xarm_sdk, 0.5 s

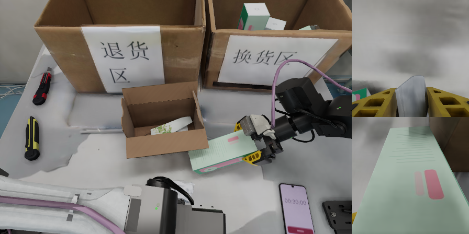R 165 -154 106, -11 76 -64, 98 17 3, 69. L -4 52 101, 21 -3 -98, -13 99 -6, 27. Camera -71 31 631, 53 -1 -85, -1 -100 0
right.set_servo_cartesian([165.2, -154.1, 106.0, 176.9, -49.9, 102.3])
right.set_gripper_position(621)
left.set_servo_cartesian([-4.0, 52.0, 100.8, -176.5, 11.5, -172.1])
left.set_gripper_position(244)

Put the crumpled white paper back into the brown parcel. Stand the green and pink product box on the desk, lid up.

right.set_servo_cartesian([174.8, -203.3, 158.1, 171.9, -29.5, 117.2])
right.set_gripper_position(561)
left.set_servo_cartesian([11.2, 58.1, 189.8, -169.2, -2.9, -171.3])
left.set_gripper_position(150)
